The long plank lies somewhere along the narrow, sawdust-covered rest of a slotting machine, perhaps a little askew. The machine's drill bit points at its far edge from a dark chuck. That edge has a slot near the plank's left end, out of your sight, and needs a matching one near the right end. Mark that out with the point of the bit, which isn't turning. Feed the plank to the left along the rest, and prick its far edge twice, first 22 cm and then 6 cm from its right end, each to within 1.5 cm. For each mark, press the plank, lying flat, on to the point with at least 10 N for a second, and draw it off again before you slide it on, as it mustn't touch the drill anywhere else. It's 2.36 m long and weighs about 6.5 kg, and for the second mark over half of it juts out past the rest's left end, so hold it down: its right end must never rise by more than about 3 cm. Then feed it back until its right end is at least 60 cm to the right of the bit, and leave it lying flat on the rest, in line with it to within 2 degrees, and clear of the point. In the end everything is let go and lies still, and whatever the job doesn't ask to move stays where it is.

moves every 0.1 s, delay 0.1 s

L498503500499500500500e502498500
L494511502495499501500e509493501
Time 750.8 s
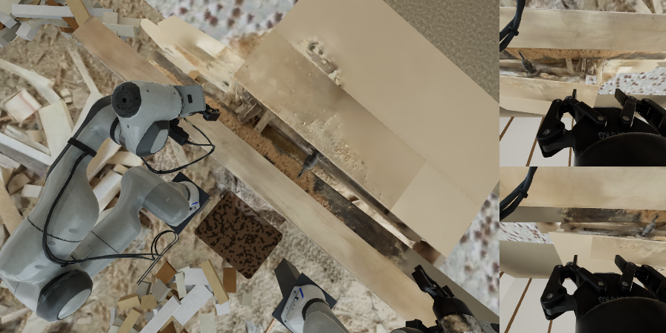C582 R638678190533587537423502564088e530637083 L468682329529588537422499563087e385634205

L487523503490498502500e520484504
L482534505486497502500e531476508
L477540504482497501500e537472512
L473545500479496499500e542469520
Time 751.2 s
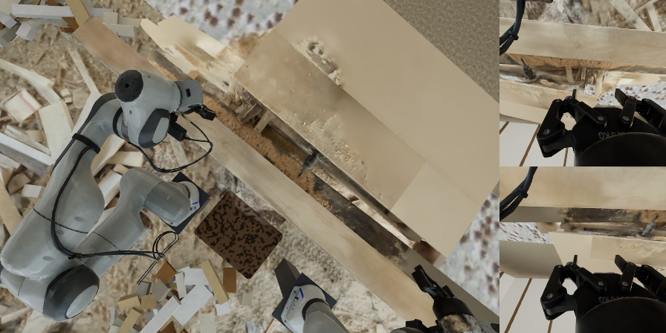C582 R638678190533587537423502564088e530637083 L460696330526595520419509558087e395627209

L471547497476495496500e545467529
L472548493475494491500e545468538
L473546491474492486500e542470549
L476542491476490481500e535474559
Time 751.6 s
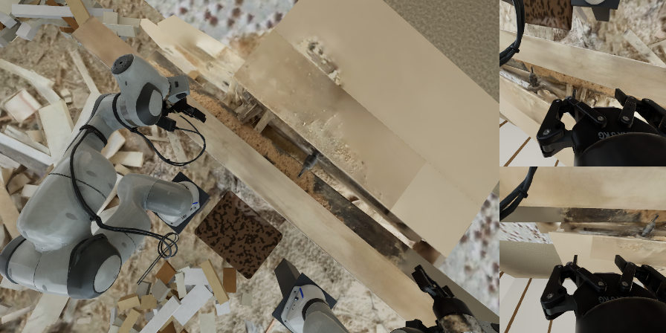C582 R638678190533587537423502564088e530637083 L448716326537592487417538540087e411615223

L479537492479487477500e525480567
L482532496483484473500e513487571
L482527501488481470500e499494573
L480523509494477469500e485501573
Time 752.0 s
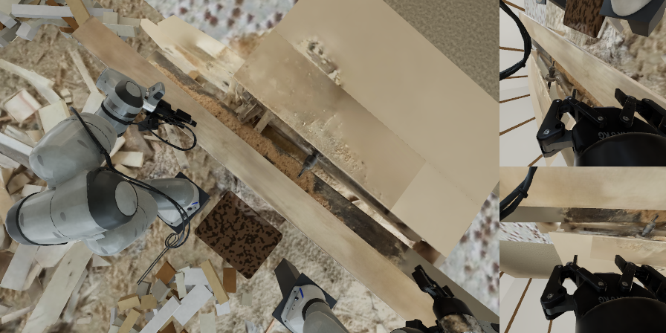C582 R638678190533587537423502564088e530637083 L440731324572566479434575506087e416610250

L476520515499474469500e472509568
L471518518503471472500e461516559
L463518521506469476500e454522550
L458518520509468480500e448526537
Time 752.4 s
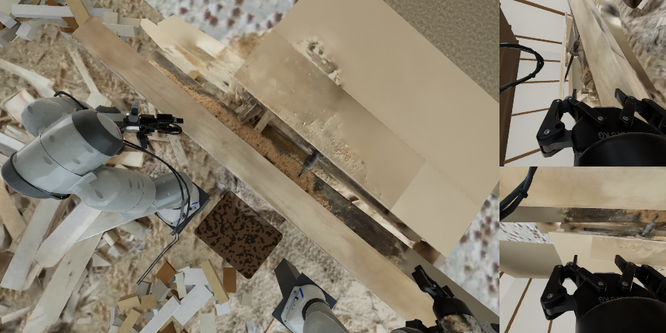C582 R638678190533587537423502564088e530637083 L427739331594530518472595487087e403615275

L455519517510468484500e447529527
L454520513510469488500e449531519
L455520508509472491500e454530511
L459519503507475494500e460528504
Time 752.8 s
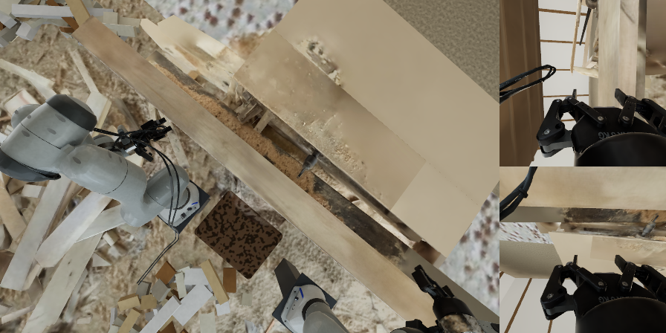C582 R638678190533587537423502564088e530637083 L407747337579507561496600494087e383626284

L466516501505480497500e468523500
L476512500504485499500e479516498
L486506500502492499500e488509499
L495503500501497499500e495505500
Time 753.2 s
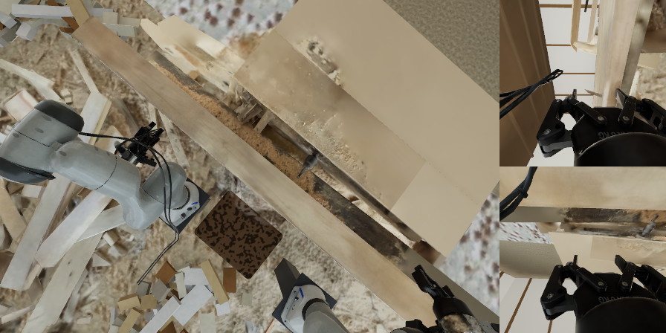C582 R638678190533587537423502564088e530637083 L396752336562501578500600499087e373634284

hold
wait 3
R499503501499500500500e502498500
R495510505496499502500e508494500
R489521510492498504500e517487501
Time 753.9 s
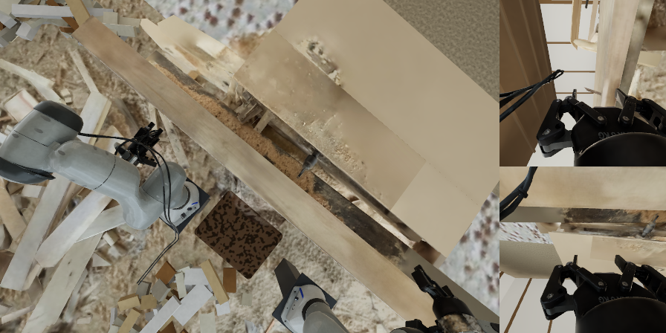C582 R637680190532588535423503564088e532635084 L396752337562500578500600500087e372635284

R483530515488498505500e527480503
R478537515485498504500e533477506
R472542514481497503500e538474510
R468546512478496502500e542472517
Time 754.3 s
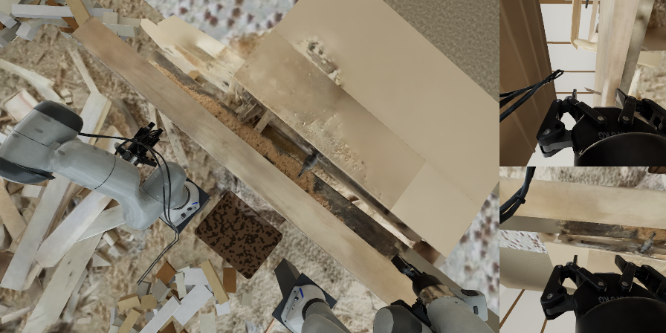C582 R628696195525596516420511558088e544627087 L396752337562500578500600500087e372635284

R466548510476495499500e545470526
R466547506475494494500e545471534
R465545501474493489500e541474542
R466541499475492484500e536476551
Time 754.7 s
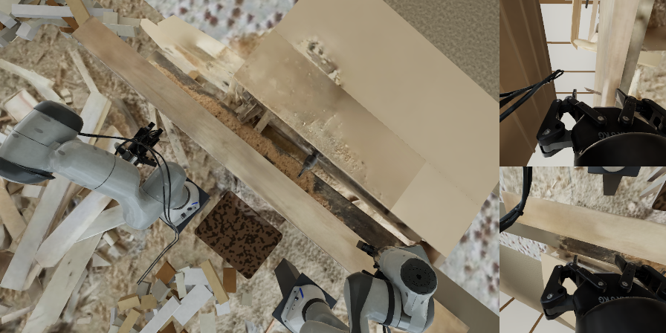C582 R615714197529595486416532544088e559617098 L396752337562500578500600500087e372635284

R469536499478489479500e527480559
R472531500481486475500e517486564
R473526502486483472500e505492566
R473521507491479471500e493498567
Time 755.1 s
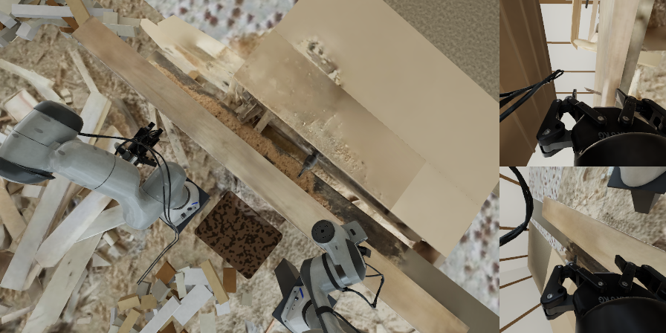C582 R600731196566568468431572509088e568610125 L396752337562500578500600500087e372635284

R471517511496476471500e481504563
R468514514501473472500e470509558
R463514517504470474500e461515552
R459516517507468478500e454520544
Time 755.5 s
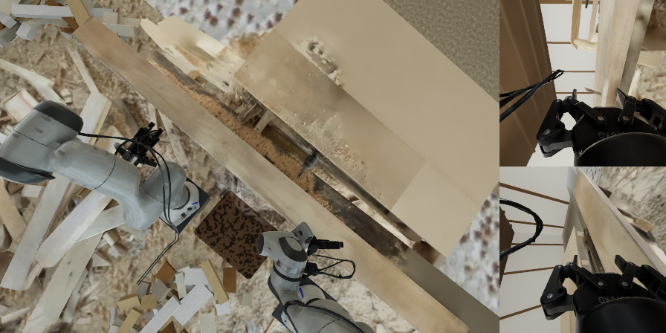C582 R587738202594533502467593486088e557613148 L396752337562500578500600500087e372635284

R455515516510467482500e449523533
R452516512510468487500e449525522
R452517508509469490500e451527514
R453518504509471493500e453527508
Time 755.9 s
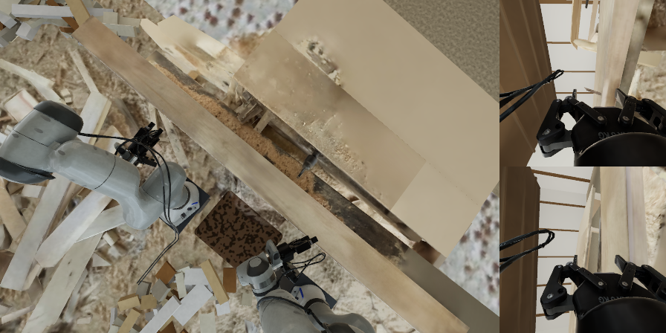C582 R566744208586509550495599490088e538622159 L396752337562500578500600500087e372635284

R456517498508473496500e458526501
R462516496505477499500e467522497
R470513495504482500500e475517496
R479510496503487500500e482514497
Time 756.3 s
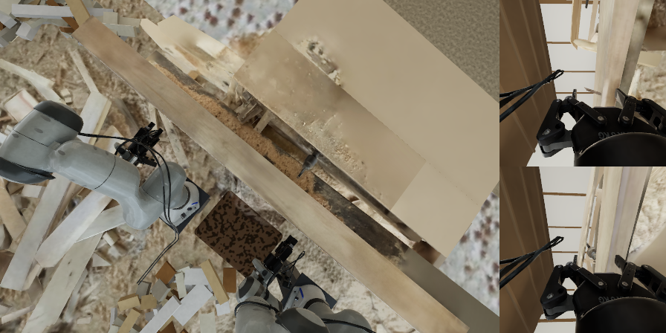C582 R550751206563501577500600498088e523631160 L396752337562500578500600500087e372635284

R488506497502493500500e488510499
R496502499e496503499
hold
hold
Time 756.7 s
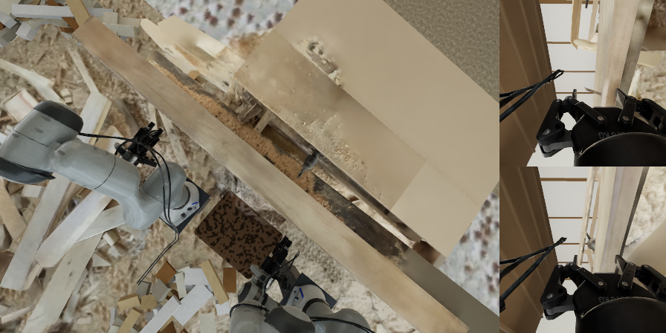C582 R547753206558500581500600500088e518635160 L396752337562500578500600500087e371636285

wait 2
R506514497500500500492 L505513497500500500493
R511527495500500500492 L511526495500500500493
R512533495500499499494 L512531495500500500494
R515527504 L514526502
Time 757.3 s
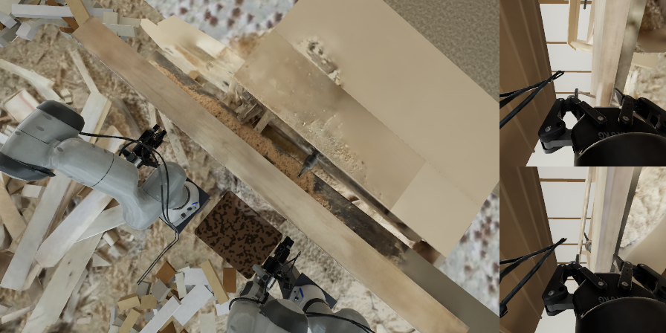C582 R551761204558500581501600499080e515641163 L400761335562500578501600499080e368641288

R519520511 L516520507
R520518512 L518519509
R516512513 L514512511500501500500
R511505514 L509504512
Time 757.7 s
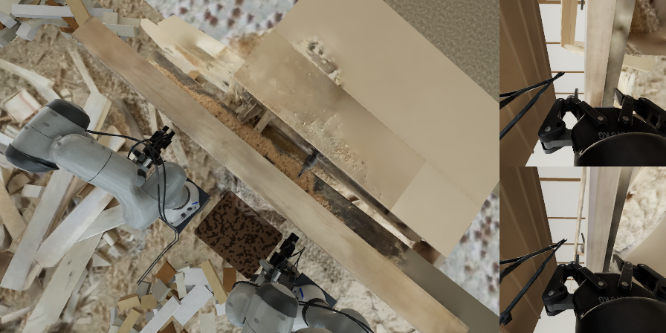C582 R559768208558499581501600500080e512649168 L407768338562500578501600500080e365648293

R510501513 L508500512
R509502510 L508501509
R505501506 L505501505
R503501505 L503501504
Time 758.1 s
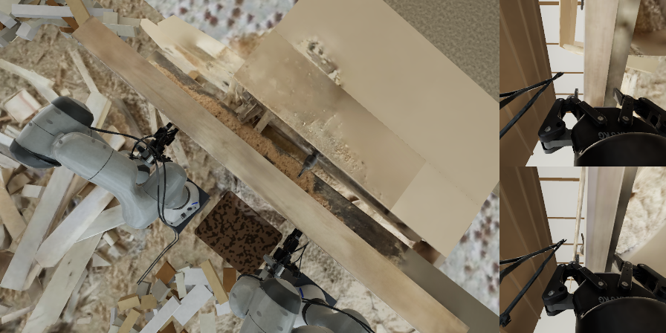C582 R562768212558499581501600500080e513650171 L410768342563500578501600500080e366649295

R504501506 L503500505
R505501507 L505500506
R505501506 L505500505
R505501505 L504500505
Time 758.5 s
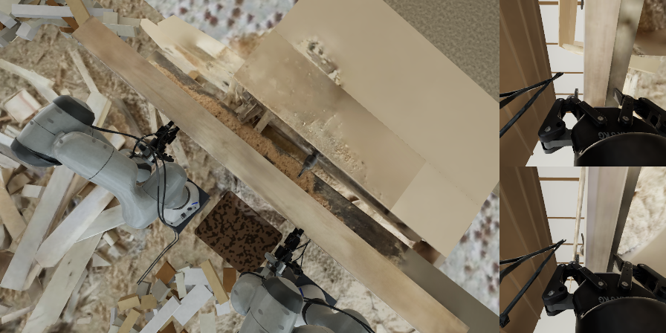C582 R564768215558499581501600500080e513650172 L412768344563499578501600500080e367649296

R504500505 L502500504
R502501503500500501460 L501500502499501501460
R500501501500500501460 L500500500499501501460
R499501500500500500460 L500499500500500500460
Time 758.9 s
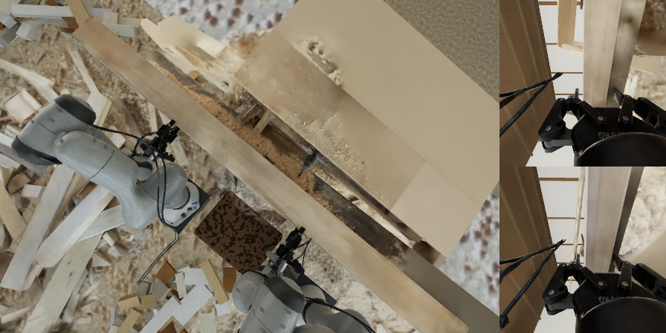C582 R565768216558500581501600500066e514650172 L412768345563500578500600499068e368649297

R499500500500500500460 L500499500500500500460
R499500500500500500460 L499500500500500500460
R499500500500500500460 L499500499499500500460
R499500500500500500460 L499500499499500500460
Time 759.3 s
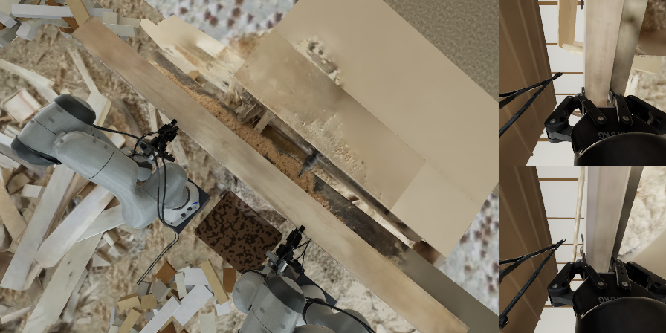C582 R565768216558500581501600500053e514650172 L413768345563500578501600500053e368649297

R499500500500500500460 L499500499499500500460
hold
hold
hold
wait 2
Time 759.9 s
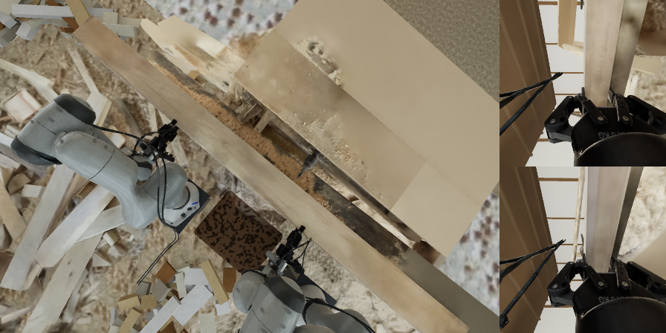C582 R565768216558500581501600500053e514650172 L413768345563500578500600499053e368648296

hold
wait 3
R499500500500499500522 L499500499500500500523
R499500500500499500522 L499500499500500500523
R499500500500499500522 L499500499500500500523
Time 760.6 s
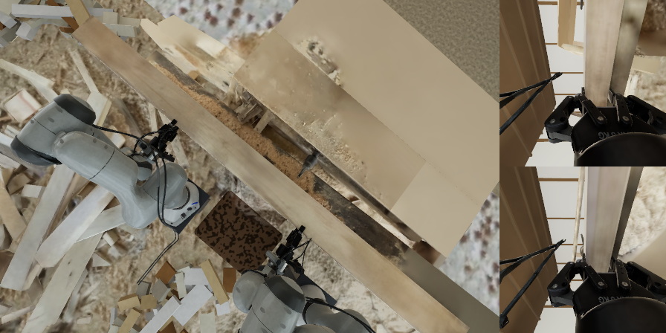C582 R564768216558500582500600500060e514650172 L412768345563501578501600498060e368648296

R503500500500500500515 L501499500501501501516
R505500500500501500505 L502499501502501500506
R503500500
R502501500
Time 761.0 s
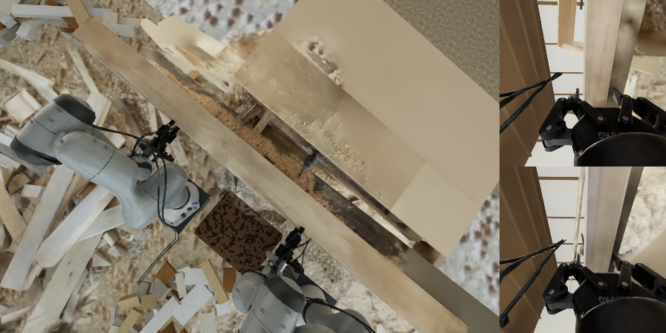C582 R564768216558500582501600500075e514649172 L412768345563501578501600499076e368648296

R502501500
R503501499
R503501499
R503501499
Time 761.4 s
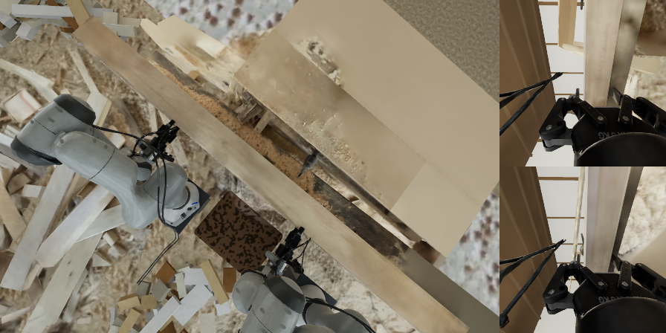C582 R564768216558500582501600500075e514649172 L412768345563500577501600500076e368648296

R503501500
R504497501 L501496502
R505493503 L503492503
R504494503 L502493503
R502498502 L501497501
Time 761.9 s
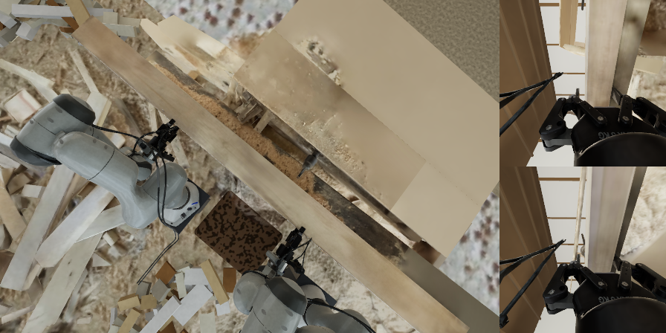C582 R565766216558500581501600500075e515648172 L413765345563499577501600500076e368647296

R501502501
R501501501
hold
R502496502 L501497502
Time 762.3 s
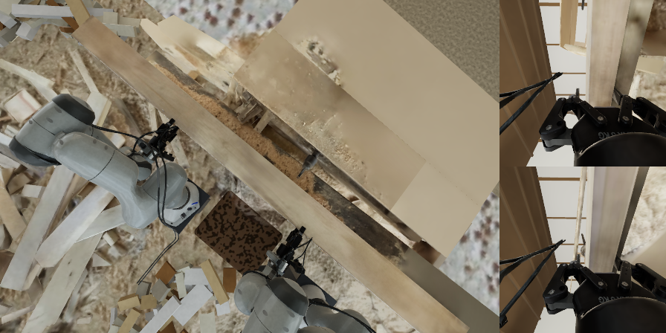C582 R565766216558500581501600500075e516647172 L413766345563499577501600500076e369646296

R503492503 L502492503
R503489502 L502488502
R502487501 L501487501
R502484500 L500483501
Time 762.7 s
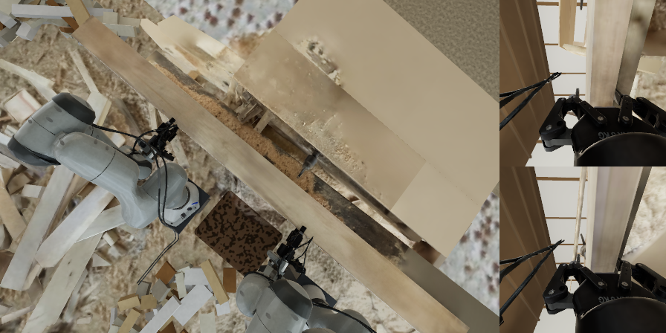C582 R565766217558502581499600498075e517644171 L413765346563502577499600498076e371644295

R502481500 L500480500
R502481500 L500481500
R502482500 L500482500
R501486500502500498500 L500485500
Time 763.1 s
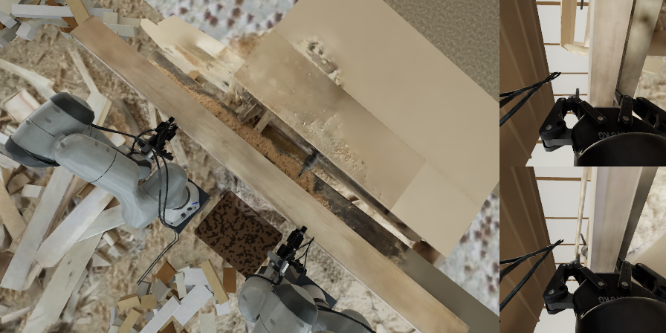C582 R566763217558503581499600497076e519642170 L413762346563502577499600498076e372641294

R501487501503500498500 L499487501
R500488501503500498500 L498488501
R500488502503500498500 L498488502
R499488503503500498500 L497488502
R498488503503500498500 L495488503
R497488505503499498500 L494488504
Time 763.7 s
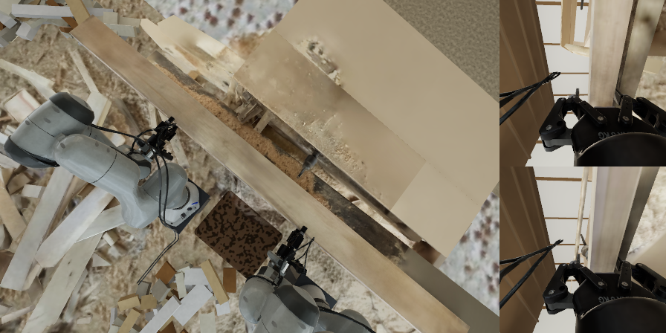C582 R566762217559503581499600497076e520641170 L413762346564503577499600497076e373640294

R495488506503499498500 L493488504
R494488507503499498500 L491488505
R493488508503499499500 L490488506
R493488508503499499500 L489488506
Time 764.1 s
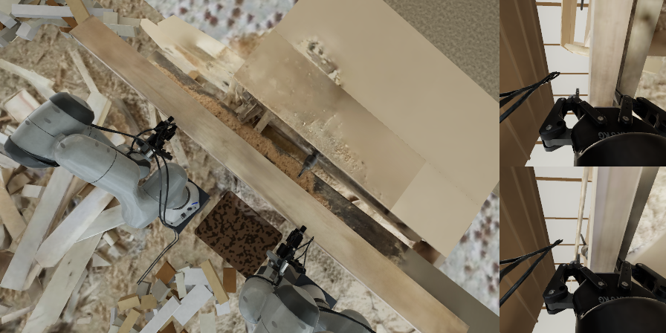C582 R564763218559503581499600497076e520641170 L412762347564503577499600497076e373640294

R494488508503499498500 L490487505502499498500
R495487509504499498500 L490487505503499498500
R495487509504499498500 L490487505503499499500
R494487509504499498500 L489487505503499499500
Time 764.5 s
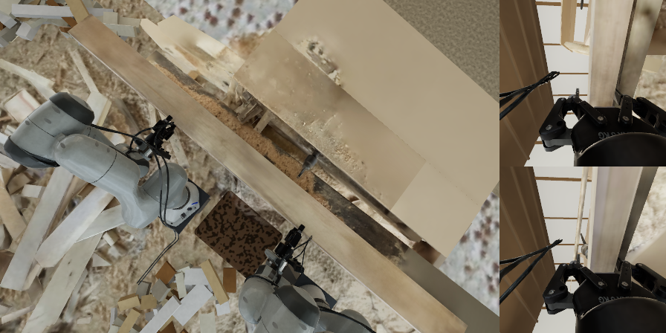C582 R563763219559503581499600497076e520641170 L410762348564503577499600497076e373640294

R494488509503499498500 L489487505503499498500
R495487509503499498500 L490487505503499498500
R495487510503499498500 L490487505503498498500
R495487510503499499500 L489487505503497498500
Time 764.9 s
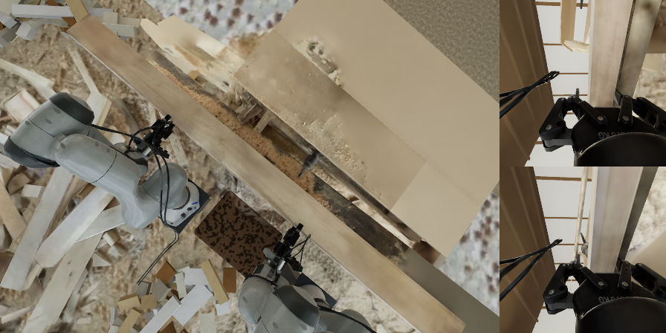C582 R561763220558503581499600497076e520641170 L409762349564503577499600497076e373640294

R495488510504499499500 L489487506503497498500
R495488510504499498500 L489487506503497498500
R495488510503499498500 L489487506503497498500
R495488510503500498500 L489487506503497498500
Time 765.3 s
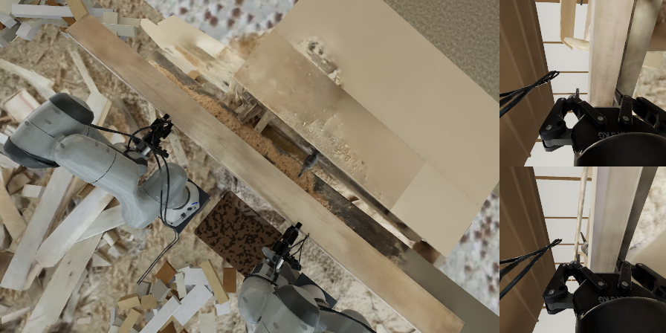C582 R560763222558503581499600497076e520640170 L407762350562503578499600497076e372640293

R495487510503500499500 L489487506503497498500
R495487511503499499500 L489487506503497499500
R495487510503499498500 L489487505503497499500
R495487510504499498500 L489487505503497498500
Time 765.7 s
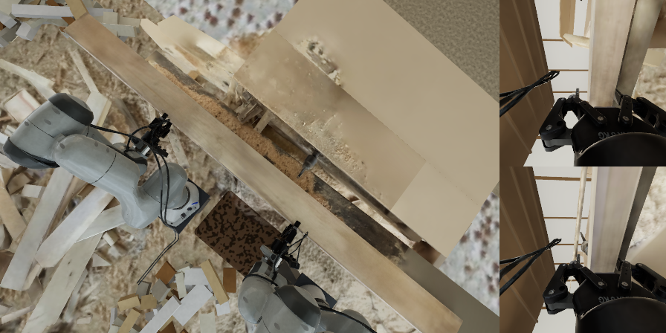C582 R558763223558504581499600496076e520640170 L405762351560503580499600497076e372640293

R495487510504499498500 L489487505503497498500
R495487510504499498500 L489487506503497498500
R495487510503499498500 L489487506503497499500
R495487510503499498500 L489487506503497499500
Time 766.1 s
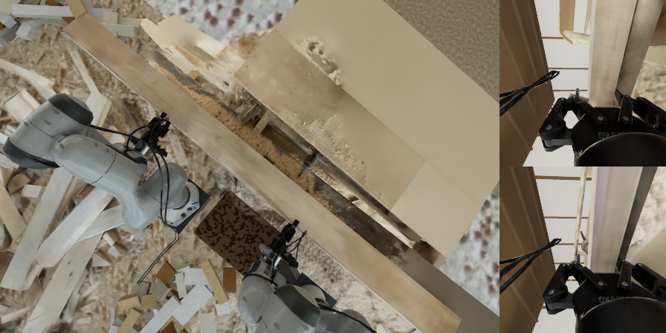C582 R557763224558503581499600497076e520640170 L403762352558503581499600497076e372640293

R494487510504499498500 L489487506503497499500
R495487510504500498500 L489487506503498498500
R494487510504500498500 L488487506503498498500
R494487510503499498500 L488487505503497499500
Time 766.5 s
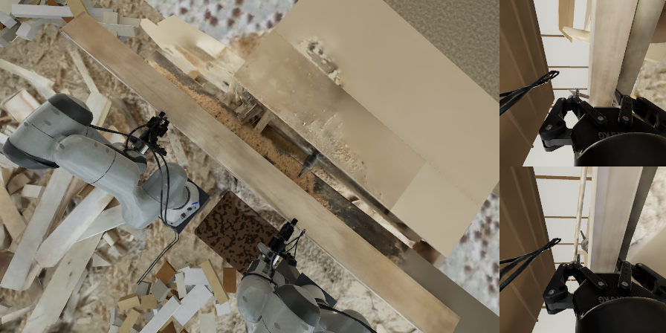C582 R555763226559503581499600497076e520641170 L401762353557503582499600497076e372640293

R495487510503499498500 L489487505503497499500
R495487509503499499500 L490487505503497499500
R495487510504500499500 L489487505503497499500
R494487510504499498500 L488487506503497498500
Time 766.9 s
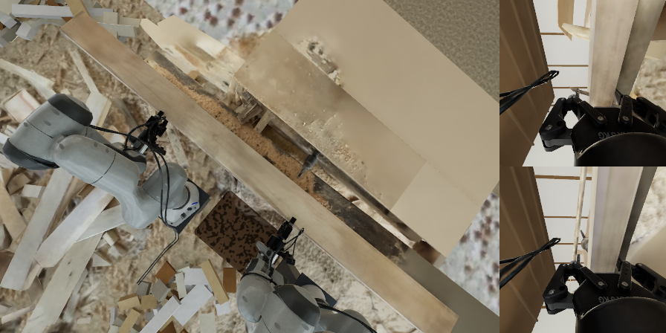C582 R553763227559503581499600497076e520641170 L399762354555504583499600497076e372641293

R494487510503499498500 L488487506503497498500
R495487510503499498500 L489487505503497499500
R495487510503499498500 L489487505503497499500
R494486510504499498500 L489486506504497499500
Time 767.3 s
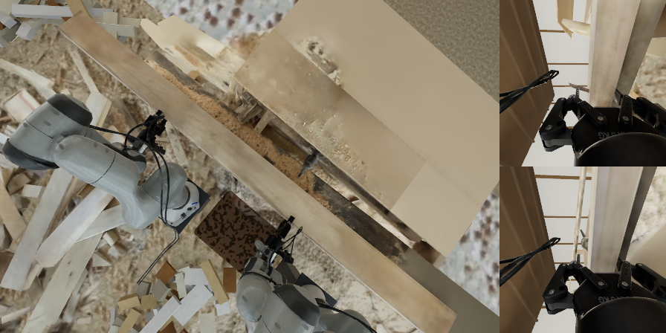C582 R552763229558503581499600497076e520641170 L397762355553504584499600496076e371641292

R494486510504499499500 L488486506504497499500
R494487510504500498500 L488487506503497499500
R494487509503500498500 L489487506503497498500
R495487509503499498500 L489487506503497498500
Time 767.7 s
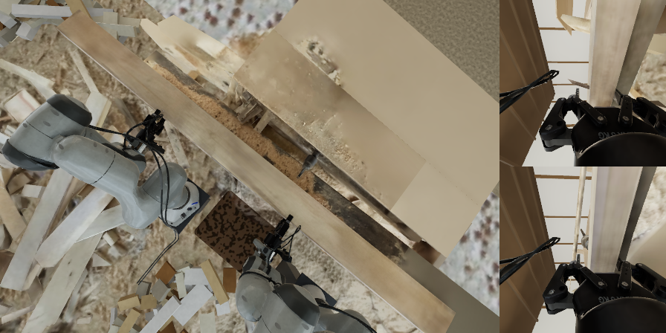C582 R550763230559503581499600497076e520641170 L395762356552504586499600496076e371641292

R495487509503499498500 L489487506503497499500
R494487510503499499500 L489487506503497499500
R494486510504499499500 L489487507503497499500
R494486510504499498500 L489486507504498499500
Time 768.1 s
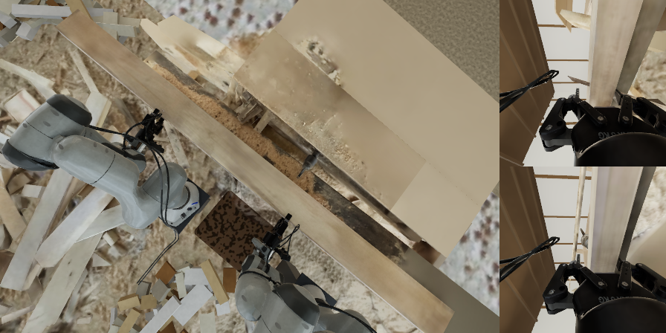C582 R549763231559503581499600497076e520641171 L394762357550504587499600496076e371641292

R494486510503499498500 L490486507504498499500
R494487510503499498500 L489487507503497499500
R494487509503499498500 L489487507503497498500
R494487509503500498500 L490487507503497499500
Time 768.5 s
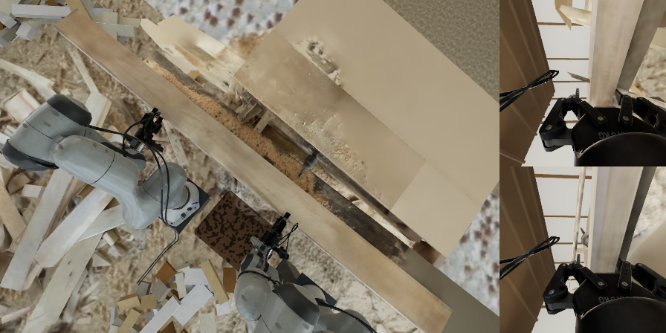C582 R547763233558503581499600497076e520641171 L392762358548504588499600496076e371641292

R494486509504500498500 L490487508503497499500
R494487510504499499500 L490487508503497499500
R494486509504499498500 L490486508504498499500
R494486509503499498500 L490486507504498499500
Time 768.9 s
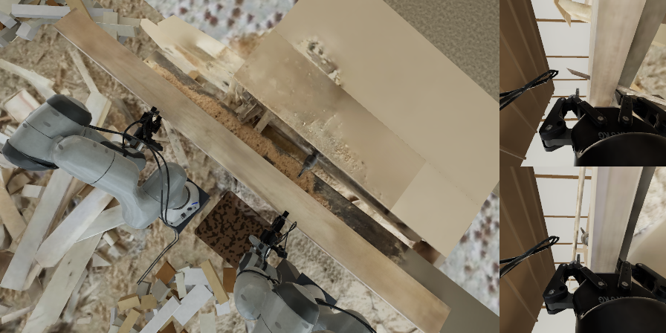C582 R546763234558503581499600497076e520642171 L390762360546504589499600496076e371641292

R493486509503499498500 L490486508503497499500
R494487509503499499500 L490487508503497498500
R494487509504499499500 L490487508503497499500
R494486509504499498500 L490487508504497499500
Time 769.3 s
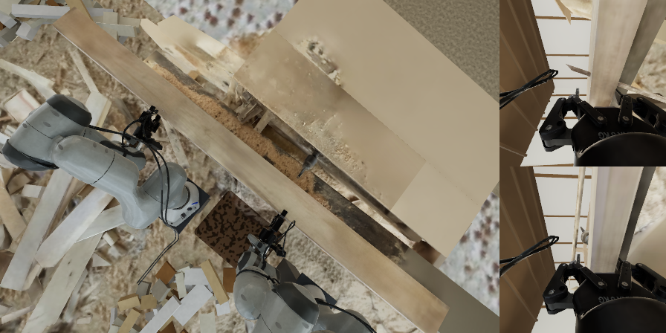C582 R544763235558503581499600497076e520642171 L388762361544504590499600496076e371641292

R493486510503499498500 L490487508504497499500
R496489506503500498500 L493489505504499499500
R500492503503500498500 L496492502503500499500
R501496502504499498500 L497496500503500499500
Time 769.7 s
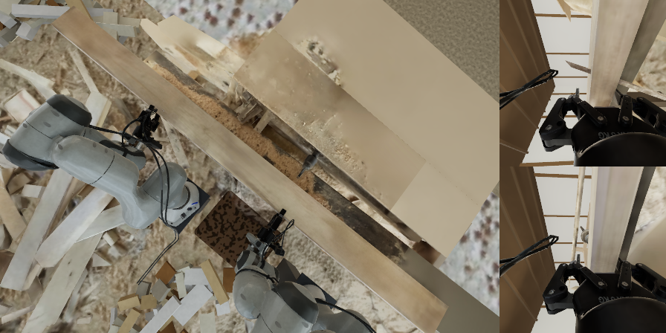C582 R543763236558503581499600497076e519643172 L387762362543503590500600497076e370642293

R501498501503499499500 L498498500503500499500
R502498501503500499500 L498498499503500499500
R502497501 L498496499503500499500
R501498500 L498497499
